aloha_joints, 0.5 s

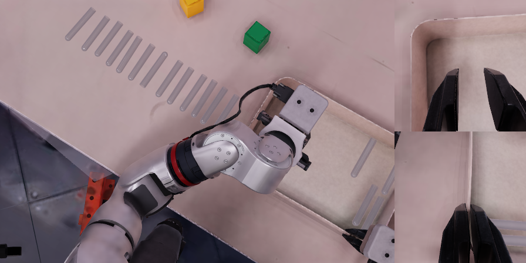R joints -25 -64 24 -2 25 0 70, 245 -128 43, 5 76 -65, 99 4 13, 4. L joints -51 16 -23 -4 -98 57 84, 352 22 68, 65 -10 -75, -10 -99 4, 24. Camera 70 41 922, 22 13 -97, 49 -87 0
[-0.895, 0.274, -0.406, -0.065, -1.713, 0.995, 1.474, 0.29, -0.432, -1.122, 0.427, -0.038, 0.436, 0.001, 1.220, 0.04]

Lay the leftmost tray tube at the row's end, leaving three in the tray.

[-0.983, 0.022, -0.545, 0.189, -1.487, 0.806, 1.390, 0.30, -0.432, -1.122, 0.427, -0.038, 0.436, 0.001, 1.220, 0.00]
